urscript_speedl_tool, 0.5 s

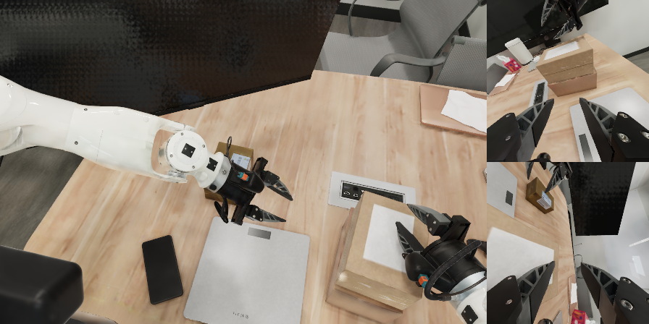R 314 566 282, -19 37 91, 18 -90 40, 45. L 85 640 345, 82 54 -18, -39 30 -87, 45. Camera 839, 0 81 59, 100 0 0

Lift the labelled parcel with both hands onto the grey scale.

speedl(in_tool([-0.084, -0.048, -0.089, 0.11, -0.14, 0.05]), a=5) # right
rq_move(115) # right
speedl(in_tool([0.059, 0.008, 0.080, -0.05, 0.06, -0.11]), a=5) # left
rq_move(110) # left
